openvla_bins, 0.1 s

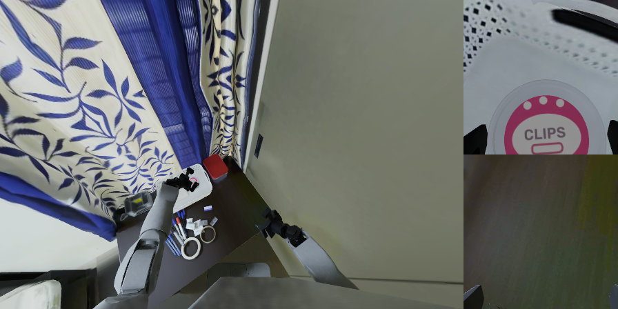R 172 361 821, -49 3 87, 71 -56 42, 89. L -268 185 1026, 36 4 93, 82 46 -34, 88. Base. Camera 1005, 0 -60 -80

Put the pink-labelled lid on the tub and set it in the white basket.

128 128 128 128 128 128 255 128 128 128 128 128 128 255 128 128 128
